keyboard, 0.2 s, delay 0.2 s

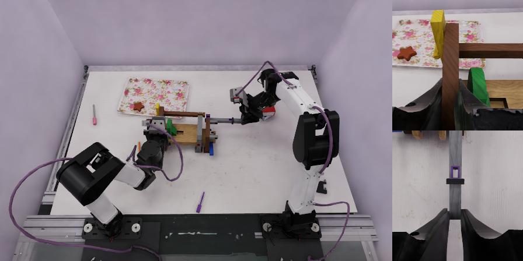R 186 843 574, -65 76 0, 2 1 100, 13. L -128 827 541, 4 0 100, 100 -1 -4, 14. Camera 952, 0 85 53, 100 0 0

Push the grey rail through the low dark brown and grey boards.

R> x13 L> x14
